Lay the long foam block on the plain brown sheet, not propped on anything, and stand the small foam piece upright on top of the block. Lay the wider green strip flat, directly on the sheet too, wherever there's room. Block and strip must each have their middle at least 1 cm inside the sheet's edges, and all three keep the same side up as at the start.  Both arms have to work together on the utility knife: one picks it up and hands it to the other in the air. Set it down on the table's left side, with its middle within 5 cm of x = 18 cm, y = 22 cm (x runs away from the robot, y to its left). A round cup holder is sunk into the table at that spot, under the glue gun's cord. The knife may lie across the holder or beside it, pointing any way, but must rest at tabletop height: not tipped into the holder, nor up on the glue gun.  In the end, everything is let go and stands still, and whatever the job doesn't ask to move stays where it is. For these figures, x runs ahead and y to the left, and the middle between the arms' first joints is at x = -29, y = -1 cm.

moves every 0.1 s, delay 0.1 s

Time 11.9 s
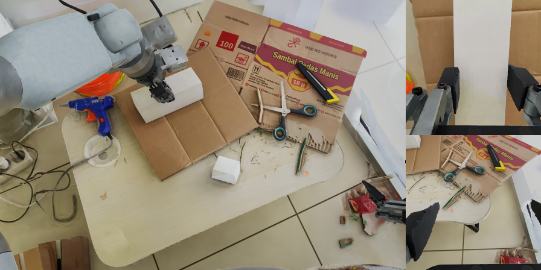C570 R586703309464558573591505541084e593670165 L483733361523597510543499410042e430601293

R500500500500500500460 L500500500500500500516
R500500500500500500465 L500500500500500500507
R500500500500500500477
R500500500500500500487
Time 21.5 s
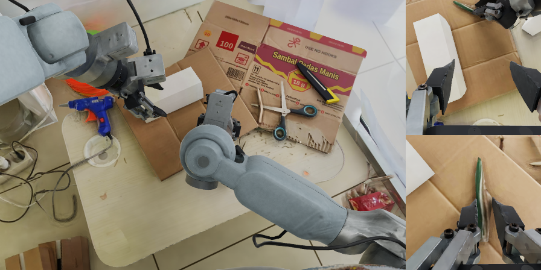C570 R513742351513582556597501476016e581692265 L483707343544590507517499402058e413583276

Re504497504
Re504497505
Re504497505
Re504497505
R500500500500500500531
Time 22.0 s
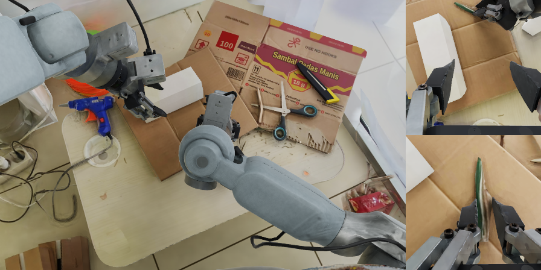C570 R513742351514582555597500476016e581692264 L483707343544590507517499402058e413583276

R500500500500500500531
R500500500500500500526
R500500500500500500510
hold
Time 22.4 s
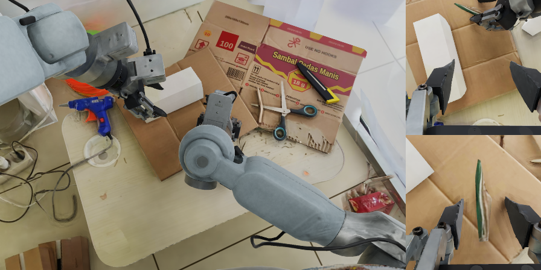C570 R513742351514582555597500476044e581692264 L483707343544590507517499402058e413583276

hold
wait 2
R506486499502499501500
R513471498504498502500
R522476495506496505500
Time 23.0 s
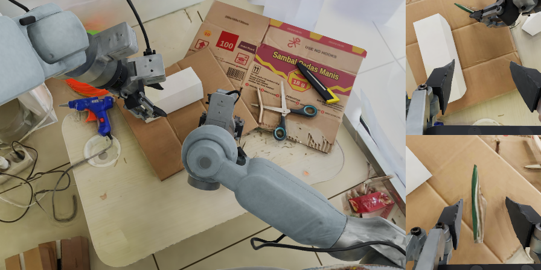C570 R516737351513581558597501478045e584693259 L483707343544590507517499402058e413583276

R530487494508494506500
R539494494509493504500
R523494496506495502500
R523495498506495502500
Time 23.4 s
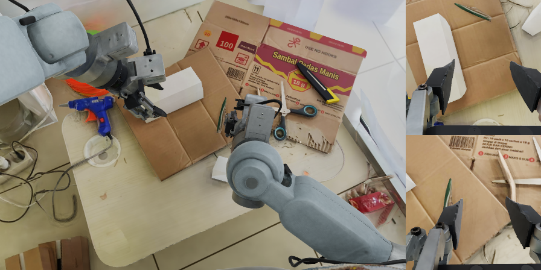C570 R527734350503575566599508485045e598693249 L483707343544590507517499402058e413583276

R527494499508492504500
R542497498509492502500
R525497498506495501500
R523498501505494500500
